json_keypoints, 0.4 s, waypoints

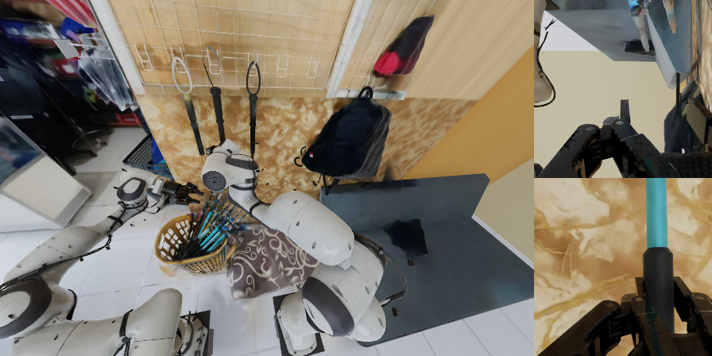R 619 37 1021, 95 -2 -30, 2 100 -1, 27. L 515 181 771, -23 -90 -37, 97 -21 -8, 54. Camera -30 -20 1462, 68 -18 -71, -18 -98 9
{"right": {"points": [504.3, 39.9, 1056.9, 618.3, 13.4, 1021.4, 619.4, 60.4, 1021.0]}, "left": {"points": [542.1, 289.3, 815.2, 551.0, 173.4, 767.7, 479.0, 189.0, 773.7]}}

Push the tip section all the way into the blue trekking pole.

{"right": {"points": [532.3, 37.9, 1050.8, 643.3, 24.9, 1006.0, 643.9, 44.9, 1006.0]}, "left": {"points": [542.1, 289.3, 815.4, 551.1, 173.4, 767.8, 478.7, 189.1, 773.9]}}
